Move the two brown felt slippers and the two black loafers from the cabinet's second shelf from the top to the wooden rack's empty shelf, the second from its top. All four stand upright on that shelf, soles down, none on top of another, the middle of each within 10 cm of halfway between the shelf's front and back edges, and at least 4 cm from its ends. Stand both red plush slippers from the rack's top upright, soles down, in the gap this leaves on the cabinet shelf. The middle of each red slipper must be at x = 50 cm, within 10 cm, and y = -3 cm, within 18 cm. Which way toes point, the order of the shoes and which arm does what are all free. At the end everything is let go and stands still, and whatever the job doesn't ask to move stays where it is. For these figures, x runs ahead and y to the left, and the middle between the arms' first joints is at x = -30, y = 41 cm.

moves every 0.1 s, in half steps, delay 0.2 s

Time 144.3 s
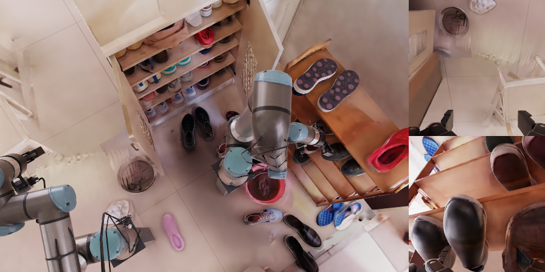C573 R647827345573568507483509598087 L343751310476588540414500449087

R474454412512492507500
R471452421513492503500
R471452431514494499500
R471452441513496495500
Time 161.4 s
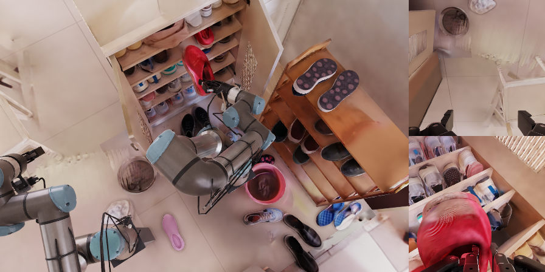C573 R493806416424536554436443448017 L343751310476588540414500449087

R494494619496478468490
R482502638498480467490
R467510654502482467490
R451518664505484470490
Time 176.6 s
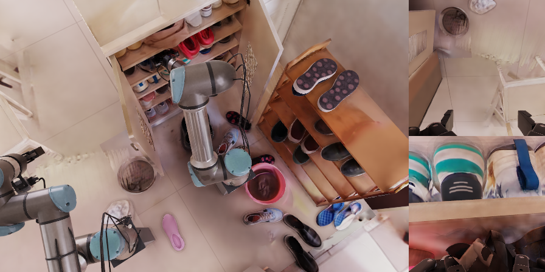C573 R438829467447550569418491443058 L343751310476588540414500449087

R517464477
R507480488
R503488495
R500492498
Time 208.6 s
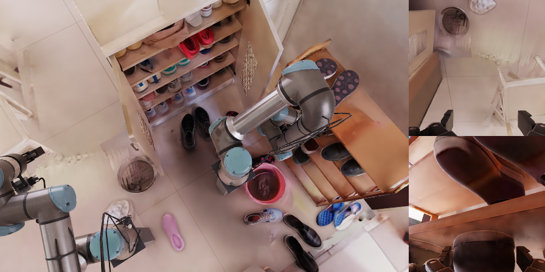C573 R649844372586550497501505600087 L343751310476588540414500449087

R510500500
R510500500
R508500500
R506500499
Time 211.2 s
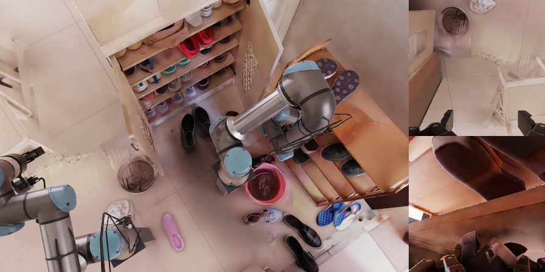C573 R650844372587550497501505600060 L343751310476588540414500449087

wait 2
R500482500502500493490
R500462500504498485490
R500444500508496475490
R500430500509494471490
R500442500508494475460
R500458500506496482460
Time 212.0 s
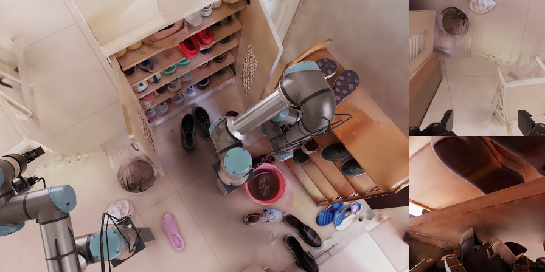C573 R650841372589546498500503600058 L343751310476588540414500449087

R500476500504498491460
R500486500
R500494500
R500496500
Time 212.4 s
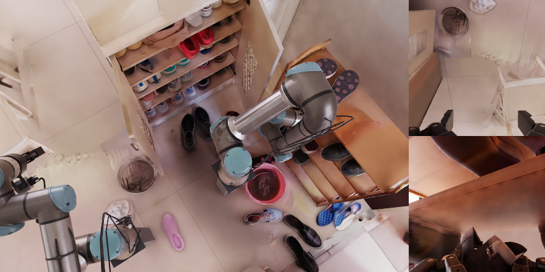C573 R651835372592538501498500600057 L343751310476588540414500449087

R500496500
hold
hold
hold
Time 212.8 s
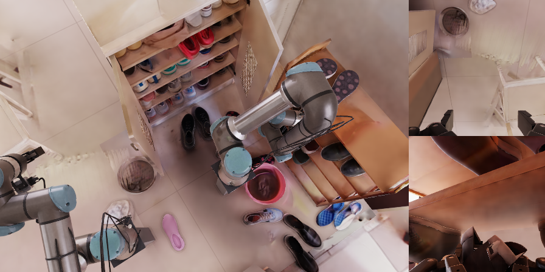C573 R650835372593538502498500600057 L343751310476588540414500449087

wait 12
R496504499499500502490
R491506498499498506490
R487508499498498509490
R485508497500498508490
R485506497500498508490
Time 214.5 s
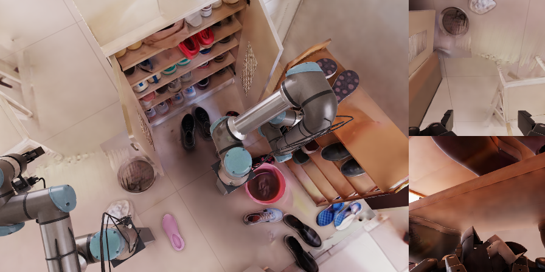C573 R650835372592539502498500600057 L343751310476588540414500449087

R487506497500498508490
R487506497500498508490
R489506498500498508490
R489506498499500506490
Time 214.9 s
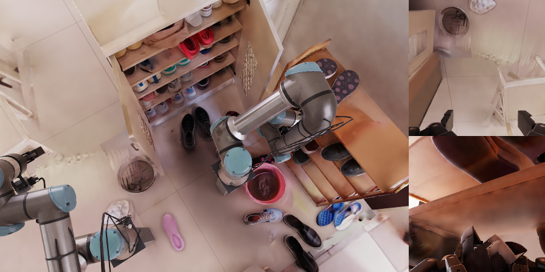C573 R648836372591542502497500600056 L343751310476588540414500449087

R491504498499500506490
R491504498
R491502498501500506490
R491502498
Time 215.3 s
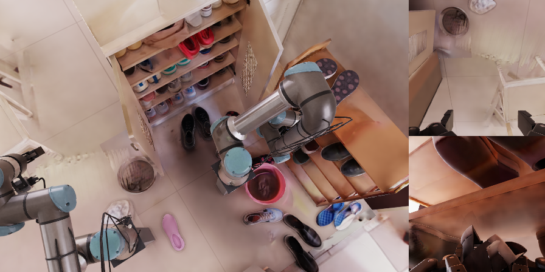C573 R647837371589545502497501600056 L343751310476588540414500449087

R492502500501498504490
R494502499501498504490
R494502499
R494502499501498504490
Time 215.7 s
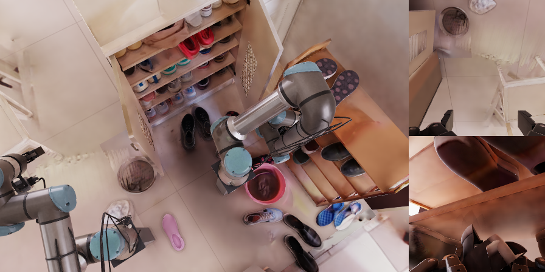C573 R646838371588547503497500600056 L343751310476588540414500449087

R493502498499500504490
R493504498499500506490
R493504498
R496502499
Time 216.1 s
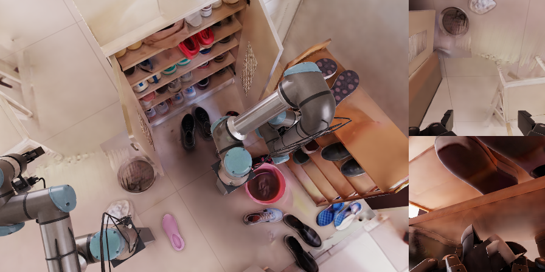C573 R645839371587548503496500600056 L343751310476588540414500449087

hold
hold
hold
hold
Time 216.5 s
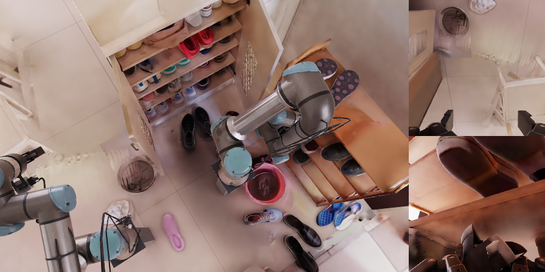C573 R645839371587550503496501600056 L343751310476588540414500449087

hold
R496498499502500500514
R494500499500500500514
R493500498500500500514
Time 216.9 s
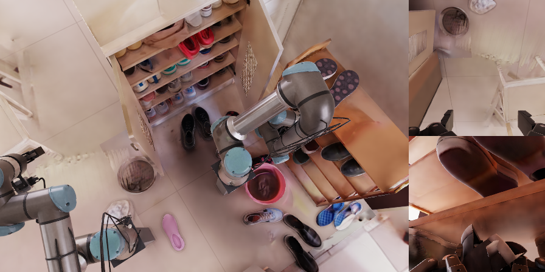C573 R645839371586550503496500600056 L343751310476588540414500449087

R491500498500500500514
R491502498500500500513
R491502498
R491504498
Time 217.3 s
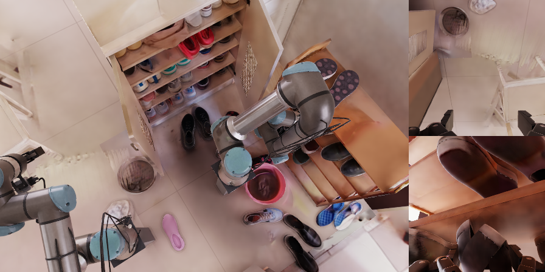C573 R644839371586550503496500600070 L343751310476588540414500449087

R492504500
R492504500
R492504500
R492504500
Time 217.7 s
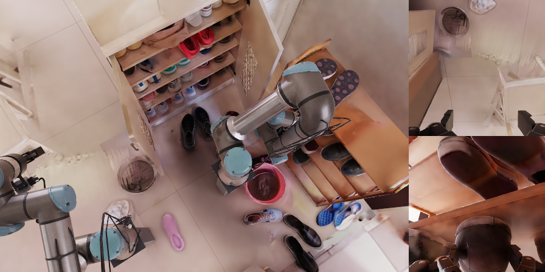C573 R643839370586550503496500600070 L343751310476588540414500449087

R491504498
R491504498
R494504499
R494504499
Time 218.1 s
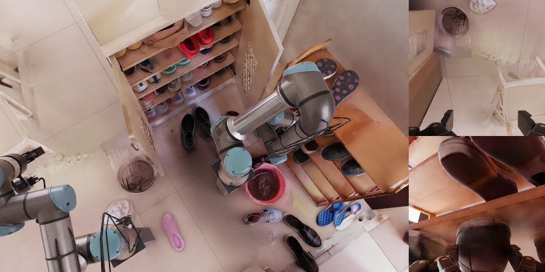C573 R642839370586550503496500600070 L343751310476588540414500449087

R496504501
hold
hold
hold
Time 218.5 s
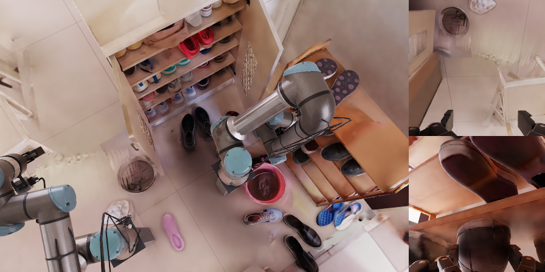C573 R642839370586550503496500600070 L343751310476588540414500449087

hold
hold
hold
hold
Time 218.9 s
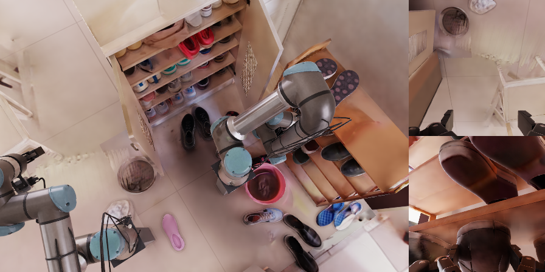C573 R641840370586550503496500600070 L343751310476588540414500449087

hold
hold
R502498500500500500517
R502498500500500500517
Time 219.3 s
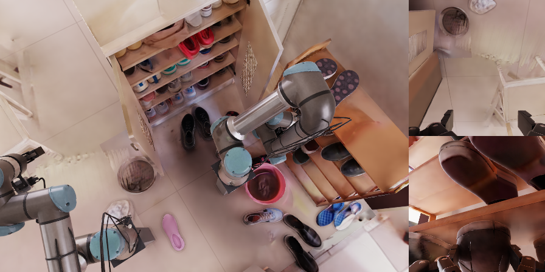C573 R641840370586550503496500600070 L343751310476588540414500449087

R502498500500500500517
R500498500500500500517
R500498500500500500505
hold
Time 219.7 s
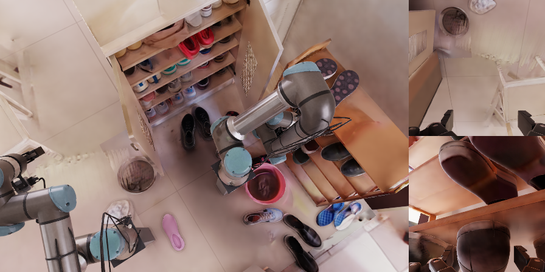C573 R641840370586550503496500600084 L343751310476588540414500449087

R484482500
R465464500500504500500
R447448501
R435438501500506500500
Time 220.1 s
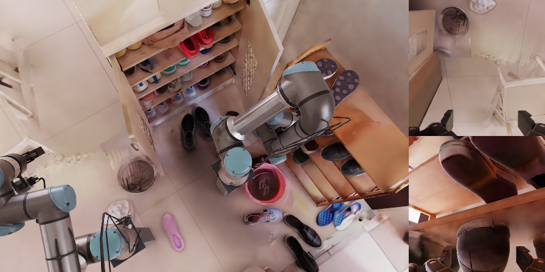C573 R641839370586550503496500600087 L343751310476588540414500449087

R447450501
R461464501
R475480500
R488490501
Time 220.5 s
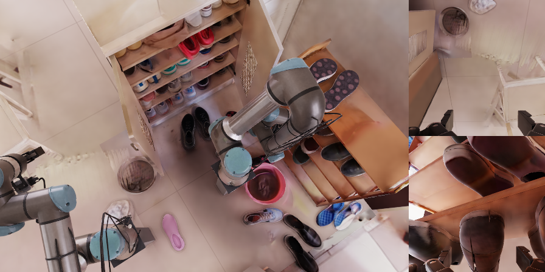C573 R635832370586550501498500600087 L343751310476588540414500449087

R492496500
R496500501
hold
hold
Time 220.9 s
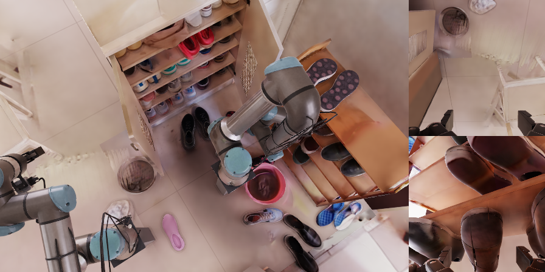C573 R633830370586550501499500600087 L343751310476588540414500449087

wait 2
R499502502
R490506511503502503500
R478510522504504507500
R461514534505506511500
R445516546505510513500
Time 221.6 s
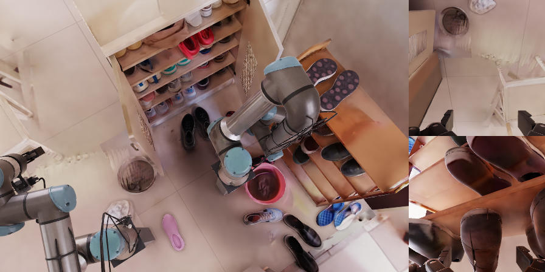C573 R632831371586551501499500600087 L343751310476588540414500449087

R427516557504512516500
R410512563503512514500
R396506564501514512500
R384494563498514509500
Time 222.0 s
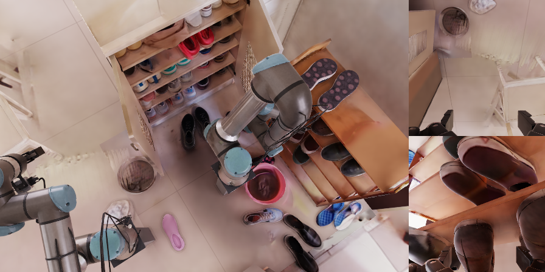C573 R626833376583555499503498600087 L343751310476588540414500449087

R374482559497512503500
R371470554495510497500
R370456548494508491500
R375446543495506487500
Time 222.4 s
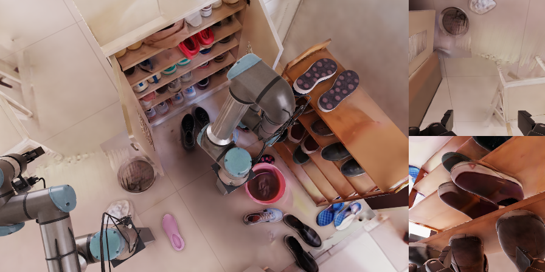C573 R612833384580559494509498600087 L343751310476588540414500449087

R381438537496502483500
R392436530497500480500
R407438525497498478500
R424444518499496480500
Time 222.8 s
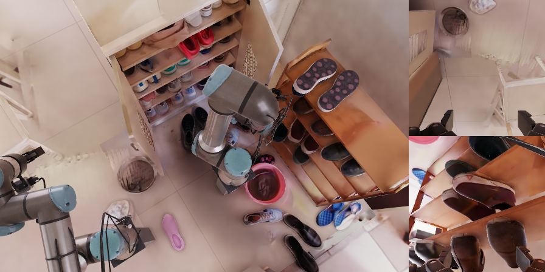C573 R597828389583556490512500599087 L343751310476588540414500449087

R446456513500496484500
R465470508500498490500
R481482507
R491490504
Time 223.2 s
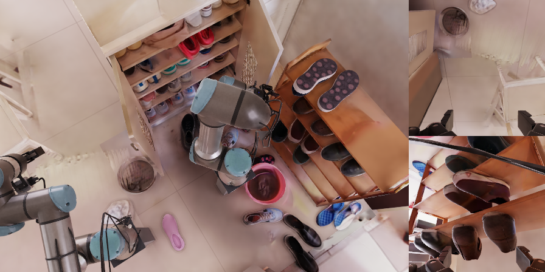C573 R588822391587549491510500599087 L343751310476588540414500449087

R495494503
R499496502
hold
hold
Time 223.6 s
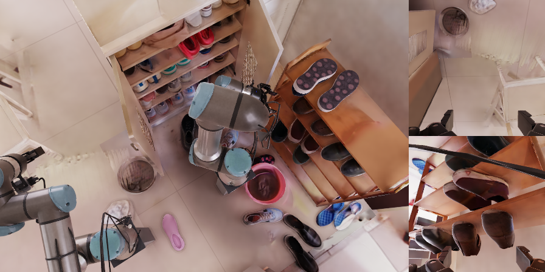C573 R586820392588547491510501599087 L343751310476588540414500449087

hold
hold
hold
hold
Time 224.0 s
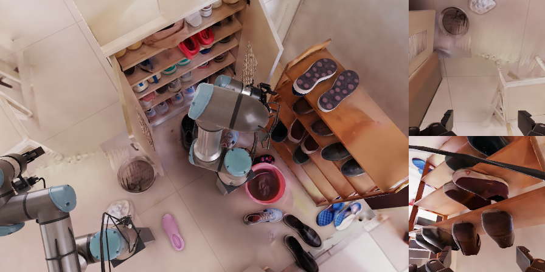C573 R586820392588547491510500599087 L343751310476588540414500449087

R504504499
R514510497501500504500
R529524493500502508500
R547538489501502512500
R566550484502504516500
R584558480502502518500
R601564474502502518500
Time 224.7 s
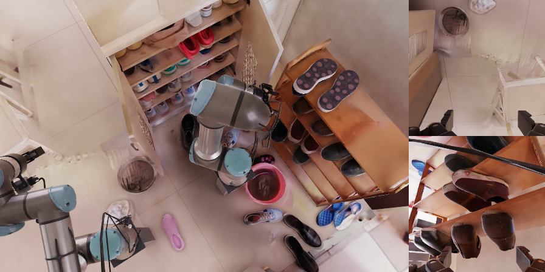C573 R589822392587549491511500599087 L343751310476588540414500449087

R614562468504498517500
R622558460505496513500
R628550452504494509500
R631538446505492503500
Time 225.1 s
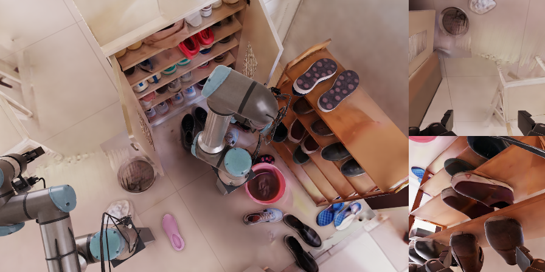C573 R600829389582556491512500599087 L343751310476588540414500449087

R627526438503490497500
R622514433501488494500
R611504432499488488500
R599496431497488486500
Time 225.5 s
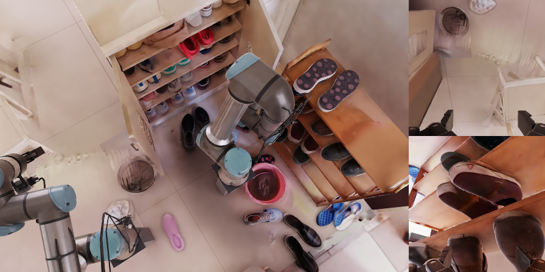C573 R615834383581558494509498600087 L343751310476588540414500449087

R583490437494490485500
R565488445495492487500
R545490458495494489500
R528494471496496493500
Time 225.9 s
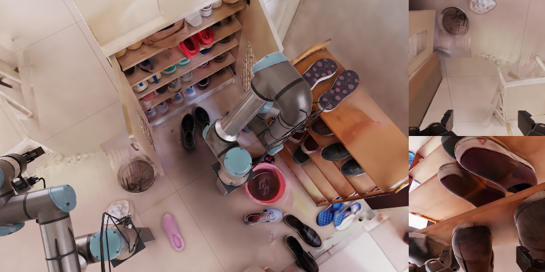C573 R628834375584554498504498600087 L343751310476588540414500449087

R514496482
R506500490
R503500495
hold
